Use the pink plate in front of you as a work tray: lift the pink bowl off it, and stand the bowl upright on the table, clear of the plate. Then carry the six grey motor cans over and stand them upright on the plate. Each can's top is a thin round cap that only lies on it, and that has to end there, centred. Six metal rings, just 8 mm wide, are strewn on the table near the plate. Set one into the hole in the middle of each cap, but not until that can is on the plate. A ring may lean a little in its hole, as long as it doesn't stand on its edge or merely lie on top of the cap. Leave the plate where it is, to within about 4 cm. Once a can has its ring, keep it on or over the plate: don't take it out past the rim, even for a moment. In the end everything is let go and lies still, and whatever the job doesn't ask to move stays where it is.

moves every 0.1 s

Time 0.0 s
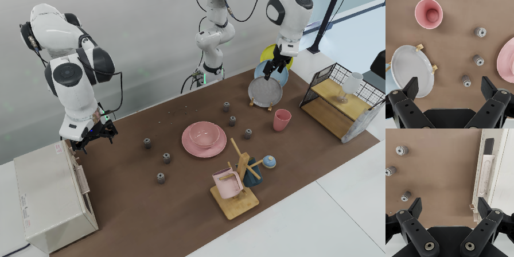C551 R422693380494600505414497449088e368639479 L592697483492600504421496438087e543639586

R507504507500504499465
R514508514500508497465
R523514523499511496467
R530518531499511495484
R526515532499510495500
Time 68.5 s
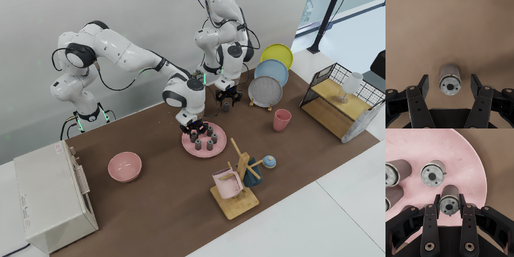C551 R505766449499600500400499502033e400652478 L549764502499600500400499503062e530637602

L500511504
L500508505
L500505505
L500503505
L500502504
L500502504
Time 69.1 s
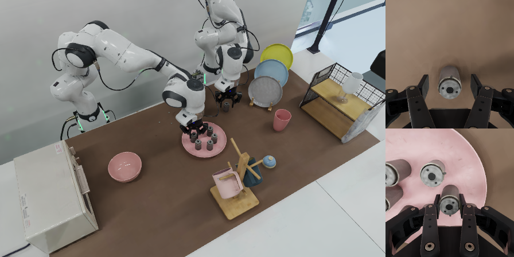C551 R504766449499600500400499502033e400652478 L549766502499600500400499503062e531637601

L500502504
L501501504
L501500503
L501498502
L501498501
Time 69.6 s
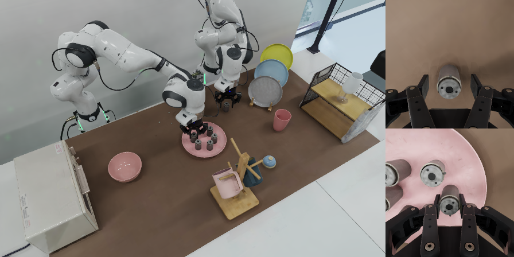C551 R504766449499600500400499502033e400652478 L549767503499600500400499503062e531637601

L501497501
L501497501
L501497501
L501497501
L501498501
L500499501
L500500502
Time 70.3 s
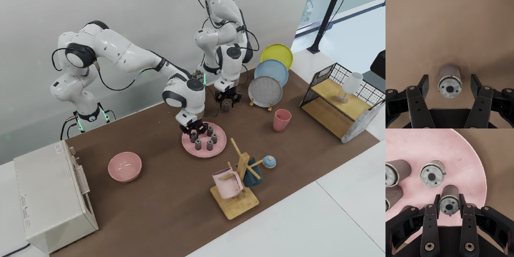C551 R504766449499600500400499502033e400652478 L549766503500600500400500503062e530637602

hold
hold
hold
hold
hold
R500501500500500500514 L500500500500500500460
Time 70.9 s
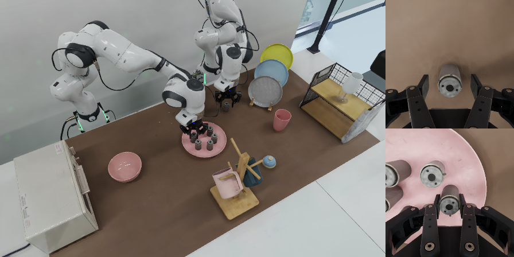C551 R504766448499600500400499502033e400652478 L549767503500600500400500503061e530637602

R500501500500500500512 L500500500500500500460
R500501500500500500512 L500500500500500500460
R500501500500500500506 L500500500500500500460
L500500500500500500468
L500500500500500500468
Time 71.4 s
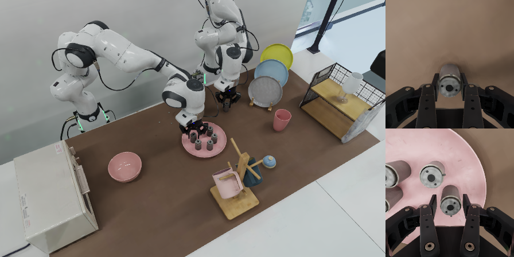C551 R504766448499600500400499502044e399652478 L549767503500600500400500503032e530637602

L500500500500500500468
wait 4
R501489500 L500491500
R501478500 L500482500
R498462500 L500466500
R494448499 L500452499
R481435498 L493442490
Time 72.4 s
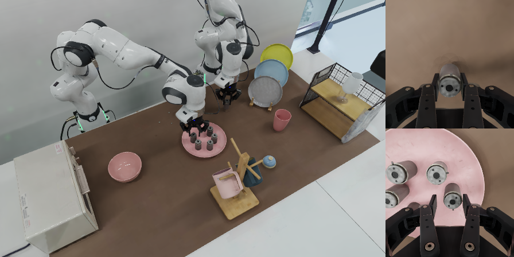C551 R505759447500600499400500502044e397650479 L549759504501600500400501503032e529638607

R469428497 L486438481
R461435497 L477455472
R458444499 L469473465
R456455502503501500500 L464489461
R466472506504501500500 L472499468502501503490
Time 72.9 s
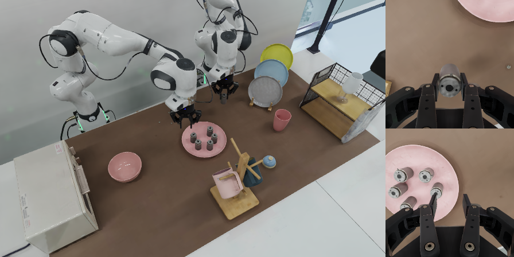C551 R494738443499600496400499502044e386643485 L542744496503600497400503502032e527638610

R465474506504500499500 L472504465503501504490
R464473506504499499500 L471506462503500504490
R459468503505498499500 L467505457503500503490
R466472505505499499500 L473505463503500503490
R464470505504498499500 L472505462503501503490
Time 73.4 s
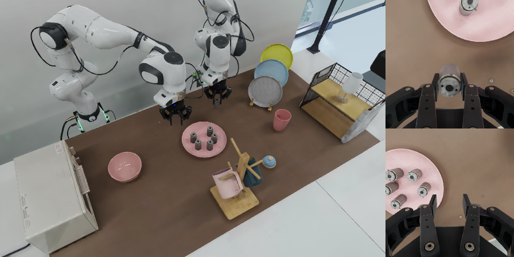C551 R484730440499600496400499499044e377640490 L533744487502600498400502502032e528637601

R463469505504498499500 L472505460503501503490
R459466505504497499500 L469505457503501502490
R467472506505498498500 L474505464503501502490
R466470506505498498500 L472506463503500502490
R464469506505498498500 L471506461503500502490
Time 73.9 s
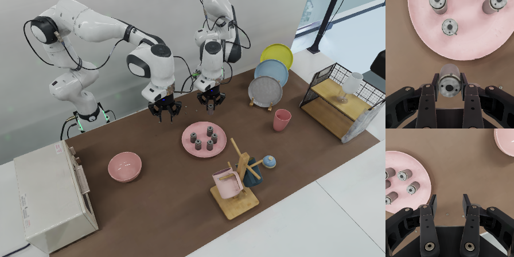C551 R473720438498600496400498495044e369637494 L524744476502600497400502502032e530638591

R460466505505498498500 L468506458503500502490
R468473507505498498500 L474506465503501503490
R467471507505498498500 L475514466503501503490
R466470507505497498500 L477521466503500502490
R462467506505497497500 L475527464503500502490
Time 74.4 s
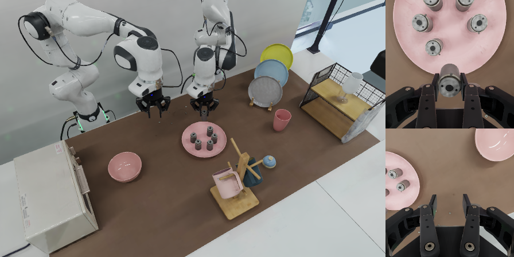C551 R462711435497600496400496491044e362637499 L516746467502600498400502502032e532640581

R470473507505498497500 L478524469503500502490
R468471507505498497500 L483528473502500503490
R466470508505497497500 L489532478
R462467507505497497500 L493537482
R470473507504497497500 L494530485
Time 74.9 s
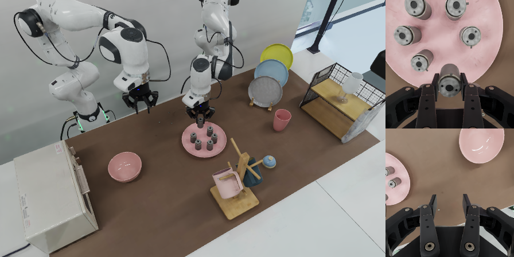C551 R451702432496600496401496488044e355636503 L512754463501600500400501502032e533643572

R469472507504497496500 L494528487
R466472506504497497500 L494526488
R461470504504496497500 L495526489
R468475505504497497500 L495522490
R466475504504497497500 L496520491
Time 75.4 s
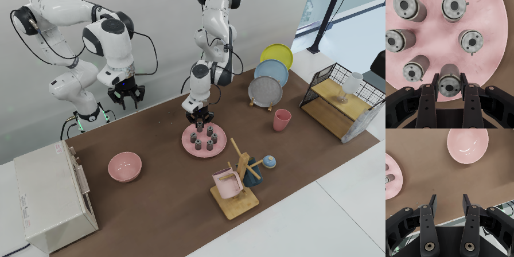C551 R440694431498600497401497484044e349637507 L511760461501600500400501502032e534644568

R462476503503496498500 L496517491
R457475501503496498500 L497516492
R465479502503497498500 L497515492
R462480501502496498500 L497513492
R458481500502496499500 L497513492
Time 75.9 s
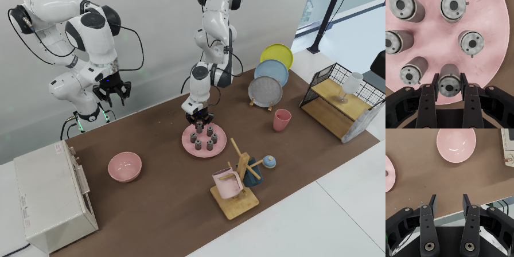C551 R428688428498600498402498481044e344638510 L511761461501600500400501502032e534645567

R452481498502495499500 L497512492
R462485501502496498500 L497512492
R460486501502496498500 L497512492
R457487501501496498500 L498511493
R451487500501495499500 L499507494
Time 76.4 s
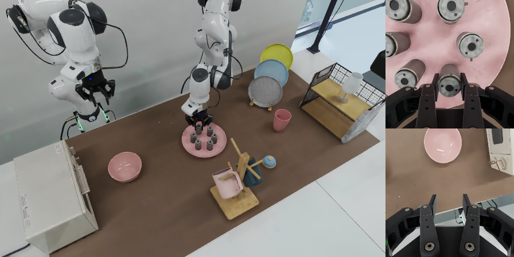C551 R415683425498600498403498477044e340639513 L511764460500600500400500502032e534645566

R461490502502496498500 L500503494
R460491503502496498500 L500498495
R457491503502496498500 L500497498
R451490501502495499500 L500497500
R461492503502496498500 L501498502
